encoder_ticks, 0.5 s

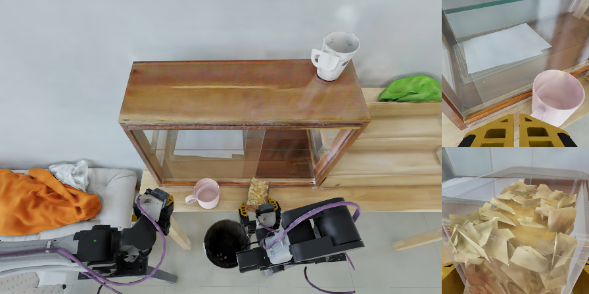R joints 97 98 14 -9 84 93, 147 -154 55, 99 12 -10, 12 -99 0, 75. L joints -86 38 20 -17 -51 -27, 144 110 167, 81 -46 -35, -50 -87 -1, 0. Camera -107 -43 889, 49 -1 -87, -6 -100 -3
3151,3160,2206,1944,3008,3102,75,1072,2477,2281,1855,1466,1740,0

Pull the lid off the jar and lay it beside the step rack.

3142,3170,2197,1974,3002,3089,93,1072,2477,2281,1855,1466,1740,0
